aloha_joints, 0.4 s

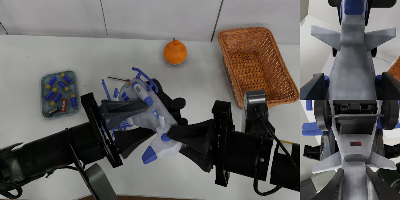R joints 34 54 -45 65 39 34, 163 -30 380, 28 91 -31, -34 -20 -92, 16. L joints -36 65 -23 42 -51 36, 199 23 355, 43 -90 6, -34 -22 -91, 53. Camera 16 0 761, 48 4 -88, 7 -100 0
[-0.633, 1.128, -0.398, 0.735, -0.887, 0.626, 0.53, 0.600, 0.947, -0.788, 1.133, 0.680, 0.590, 0.16]

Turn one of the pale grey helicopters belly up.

[-0.638, 1.125, -0.397, 0.730, -0.884, 0.629, 0.69, 0.592, 0.949, -0.792, 1.122, 0.690, 0.593, 0.00]
